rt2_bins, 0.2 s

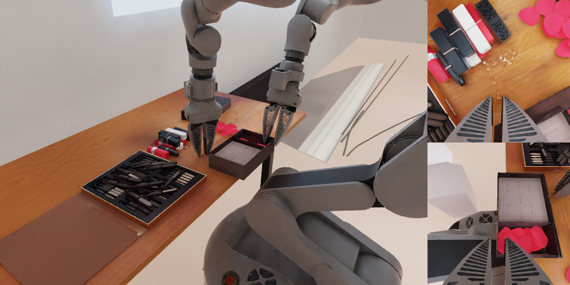R 393 23 49, 2 42 -91, 100 -4 1, 24. L 561 153 22, 3 -1 -100, -53 -85 -1, 18. Camera 91 844 516, 46 -74 -49, -85 -53 0

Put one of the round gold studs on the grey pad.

0 128 128 128 128 128 128 204 128 128 129 128 128 128 215
